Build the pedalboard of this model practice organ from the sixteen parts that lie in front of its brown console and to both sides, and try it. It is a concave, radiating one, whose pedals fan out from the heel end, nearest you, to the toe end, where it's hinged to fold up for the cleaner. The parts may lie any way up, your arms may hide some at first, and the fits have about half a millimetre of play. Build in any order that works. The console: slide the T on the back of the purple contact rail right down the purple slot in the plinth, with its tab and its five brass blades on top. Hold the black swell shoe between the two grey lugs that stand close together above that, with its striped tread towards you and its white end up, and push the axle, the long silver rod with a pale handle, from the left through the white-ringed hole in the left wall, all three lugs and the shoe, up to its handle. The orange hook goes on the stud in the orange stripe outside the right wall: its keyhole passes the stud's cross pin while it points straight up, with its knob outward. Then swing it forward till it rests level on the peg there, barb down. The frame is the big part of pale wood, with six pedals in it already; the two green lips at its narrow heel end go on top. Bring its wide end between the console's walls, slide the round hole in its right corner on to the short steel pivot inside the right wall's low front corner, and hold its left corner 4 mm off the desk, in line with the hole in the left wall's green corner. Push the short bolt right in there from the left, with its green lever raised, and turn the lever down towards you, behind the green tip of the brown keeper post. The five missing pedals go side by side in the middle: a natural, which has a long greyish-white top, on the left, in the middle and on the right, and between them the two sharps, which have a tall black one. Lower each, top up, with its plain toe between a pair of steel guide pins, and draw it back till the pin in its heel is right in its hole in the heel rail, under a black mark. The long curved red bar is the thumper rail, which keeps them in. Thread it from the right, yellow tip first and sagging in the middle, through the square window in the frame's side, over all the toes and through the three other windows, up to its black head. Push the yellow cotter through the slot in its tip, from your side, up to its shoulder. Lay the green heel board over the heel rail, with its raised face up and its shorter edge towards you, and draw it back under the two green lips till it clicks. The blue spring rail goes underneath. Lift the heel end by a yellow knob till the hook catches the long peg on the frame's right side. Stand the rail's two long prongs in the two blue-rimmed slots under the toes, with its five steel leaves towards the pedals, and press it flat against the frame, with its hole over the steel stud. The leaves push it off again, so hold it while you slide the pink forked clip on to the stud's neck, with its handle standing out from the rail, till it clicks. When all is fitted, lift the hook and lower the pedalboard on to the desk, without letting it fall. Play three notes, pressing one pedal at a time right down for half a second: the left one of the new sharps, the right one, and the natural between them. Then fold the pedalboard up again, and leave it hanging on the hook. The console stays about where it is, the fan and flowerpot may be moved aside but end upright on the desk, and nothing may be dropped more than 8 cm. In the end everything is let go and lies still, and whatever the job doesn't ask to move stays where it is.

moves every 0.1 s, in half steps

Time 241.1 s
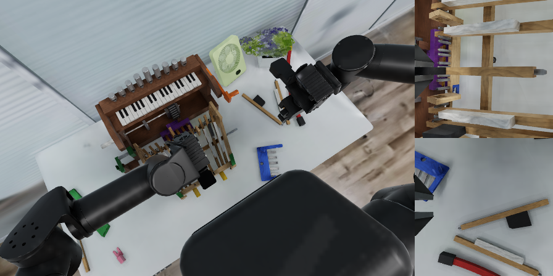C572 R563674326500600500586500552015e630584302 L474684308472587541417500444009e425615233

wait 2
L499508497
L499514493498500499492
L501520494
L499522497
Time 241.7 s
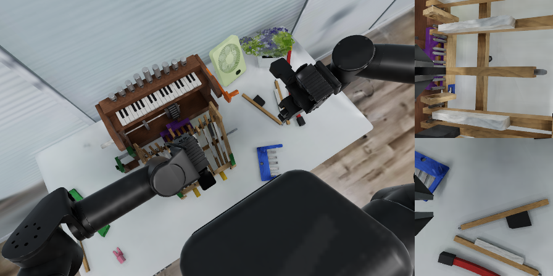C572 R563674326500600500586500552015e630584302 L474687308473587541417500444009e425616232

L499528497
L501528498
L502524497
L501514498
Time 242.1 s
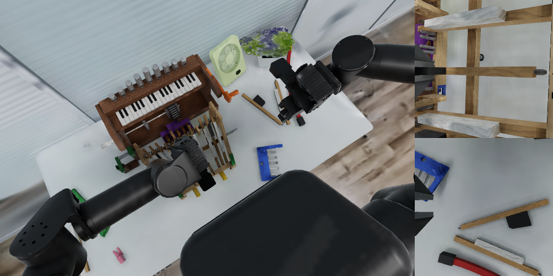C572 R563674326500600500586500552015e630584302 L474691308473587541417500444009e426618232

L503506495
L505500491
L509500489
L509500489
